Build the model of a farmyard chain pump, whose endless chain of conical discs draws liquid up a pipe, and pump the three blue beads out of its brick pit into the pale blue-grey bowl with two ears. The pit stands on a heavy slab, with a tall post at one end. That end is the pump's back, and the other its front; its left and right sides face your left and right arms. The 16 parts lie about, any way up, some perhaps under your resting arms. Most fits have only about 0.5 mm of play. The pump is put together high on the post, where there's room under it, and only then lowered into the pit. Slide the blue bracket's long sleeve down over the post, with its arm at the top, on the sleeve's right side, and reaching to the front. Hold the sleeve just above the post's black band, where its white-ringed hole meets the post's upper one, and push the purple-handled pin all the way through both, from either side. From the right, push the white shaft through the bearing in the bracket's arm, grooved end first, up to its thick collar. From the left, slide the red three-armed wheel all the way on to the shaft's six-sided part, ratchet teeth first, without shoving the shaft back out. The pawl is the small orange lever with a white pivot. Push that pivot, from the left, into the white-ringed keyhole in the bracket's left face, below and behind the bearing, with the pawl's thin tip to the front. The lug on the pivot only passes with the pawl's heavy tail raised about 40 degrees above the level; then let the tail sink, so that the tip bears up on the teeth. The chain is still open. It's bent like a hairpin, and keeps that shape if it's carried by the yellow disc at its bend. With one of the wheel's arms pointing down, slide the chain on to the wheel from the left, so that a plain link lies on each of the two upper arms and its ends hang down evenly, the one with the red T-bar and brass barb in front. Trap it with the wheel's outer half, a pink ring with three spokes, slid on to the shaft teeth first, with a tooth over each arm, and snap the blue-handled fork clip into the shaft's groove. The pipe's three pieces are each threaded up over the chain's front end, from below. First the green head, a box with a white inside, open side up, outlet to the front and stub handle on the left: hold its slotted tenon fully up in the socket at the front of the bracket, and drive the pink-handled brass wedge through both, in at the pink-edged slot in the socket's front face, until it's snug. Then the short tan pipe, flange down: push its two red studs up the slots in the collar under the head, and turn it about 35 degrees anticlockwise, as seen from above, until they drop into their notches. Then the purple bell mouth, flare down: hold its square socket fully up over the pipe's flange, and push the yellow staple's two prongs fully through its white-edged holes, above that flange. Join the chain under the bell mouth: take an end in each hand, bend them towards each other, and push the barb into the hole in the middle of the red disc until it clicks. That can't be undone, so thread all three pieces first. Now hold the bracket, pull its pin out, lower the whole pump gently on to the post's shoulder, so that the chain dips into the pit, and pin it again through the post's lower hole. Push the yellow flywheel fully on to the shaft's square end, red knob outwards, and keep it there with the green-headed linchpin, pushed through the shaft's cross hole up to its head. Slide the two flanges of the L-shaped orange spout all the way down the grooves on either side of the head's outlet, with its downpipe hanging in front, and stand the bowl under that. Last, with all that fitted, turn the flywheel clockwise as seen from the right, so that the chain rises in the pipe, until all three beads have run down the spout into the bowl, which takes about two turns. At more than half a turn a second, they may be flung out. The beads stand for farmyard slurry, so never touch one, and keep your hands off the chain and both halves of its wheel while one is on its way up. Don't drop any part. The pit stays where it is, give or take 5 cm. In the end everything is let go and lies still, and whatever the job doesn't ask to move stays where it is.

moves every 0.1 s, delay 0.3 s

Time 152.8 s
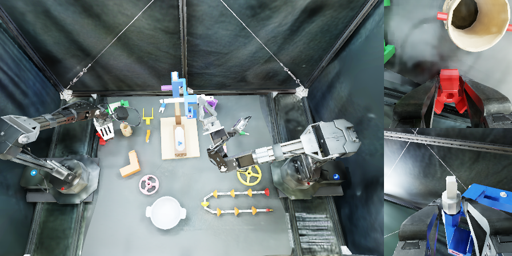C565 R506664356466457584492590543024 L406756359499600498547498412024

L503473503
L502485503
L503493502
L503494503
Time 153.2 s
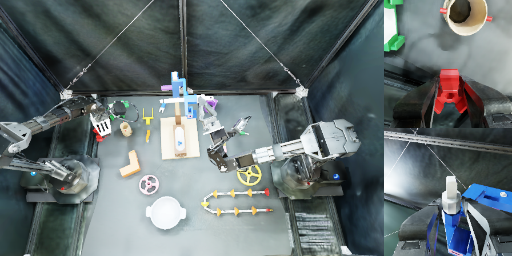C565 R506664356466457584492590543024 L405745359499600498547498412024

L503494504
L503494504
L502496503
L501498501
